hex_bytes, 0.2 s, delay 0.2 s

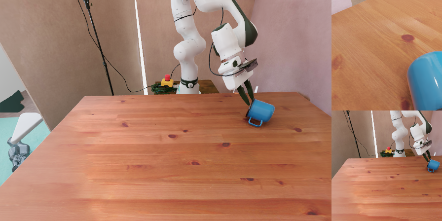R 367 360 600, 42 84 -36, -68 3 -73, 47. Camera 413, -2 55 83, 100 4 0

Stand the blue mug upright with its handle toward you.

81280883480080080072B
